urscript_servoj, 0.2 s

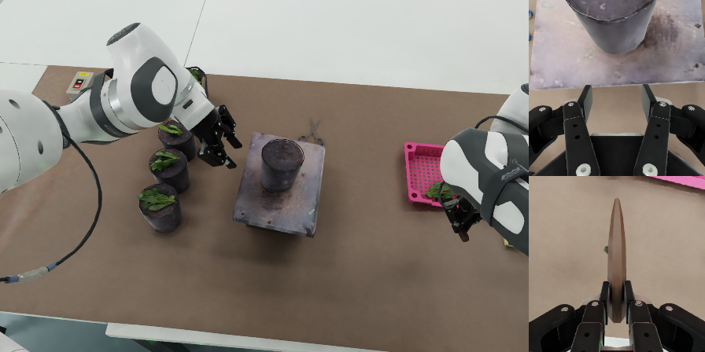R joints -30 -25 33 -144 13 113 -15, 377 -373 133, -14 -3 -99, 16 -99 1, 17. L joints -27 -2 2 -123 -35 124 95, 493 127 170, -5 -48 -87, -99 11 0, 56. Camera -10 5 864, 54 6 -84, 9 -100 -1
servoj([-0.5238, -0.4445, 0.5758, -2.5053, 0.2306, 1.9778, -0.2638]) # right
rq_move(206) # right
servoj([-0.4643, -0.0353, 0.0384, -2.1490, -0.6148, 2.1670, 1.6607]) # left
rq_move(95) # left

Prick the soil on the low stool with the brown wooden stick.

servoj([-0.4477, -0.5395, 0.5061, -2.7186, 0.3159, 2.2192, -0.4485]) # right
rq_move(255) # right
servoj([-0.4579, -0.0322, 0.0333, -2.1394, -0.6269, 2.1589, 1.6724]) # left
rq_move(93) # left
